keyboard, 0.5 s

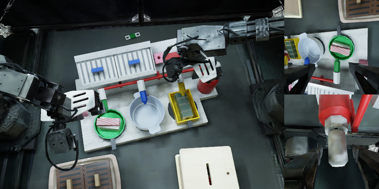R 219 648 392, 56 82 12, -20 -1 98, 48. L -149 603 224, 36 93 6, -93 36 -9, 62. Camera 805, -2 91 42, 100 2 0

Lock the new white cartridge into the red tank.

R> a13 r42 s2 z2 L> x1
